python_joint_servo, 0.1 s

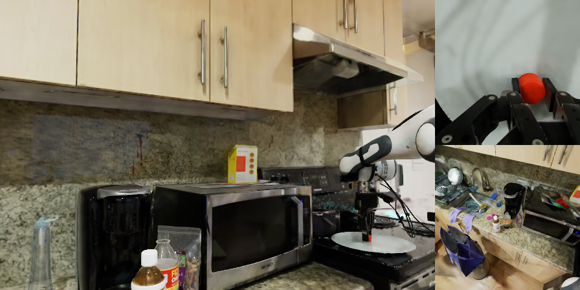R joints -69 46 6 -66 -3 113 -47, 333 -690 91, 2 -2 -100, 26 97 -1, 30. Camera 316 530 390, 47 -88 5, -88 -47 -1
arm.servo_j([-1.197, 0.808, 0.113, -1.145, -0.057, 1.975, -0.823])
arm.gripper.move(0.030)

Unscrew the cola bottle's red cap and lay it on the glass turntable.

arm.servo_j([-1.198, 0.802, 0.116, -1.152, -0.052, 1.970, -0.820])
arm.gripper.move(0.000)
